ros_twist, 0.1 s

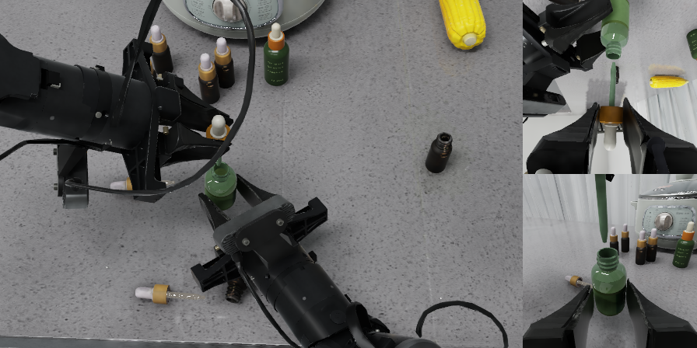R 357 48 65, 82 56 -16, 56 -83 -3, 32. L 355 51 179, 19 -76 -62, 98 17 9, 22. Camera 11 -15 690, 51 4 -86, 3 -100 -2

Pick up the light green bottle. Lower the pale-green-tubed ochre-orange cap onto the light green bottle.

right_twist: {linear: {x: 0.000, y: 0.000, z: 0.000}, angular: {x: 0.00, y: 0.00, z: 0.00}}
right_gripper: {position: 0.022}
left_twist: {linear: {x: 0.007, y: -0.003, z: -0.018}, angular: {x: 0.00, y: 0.00, z: 0.00}}
left_gripper: {position: 0.011}
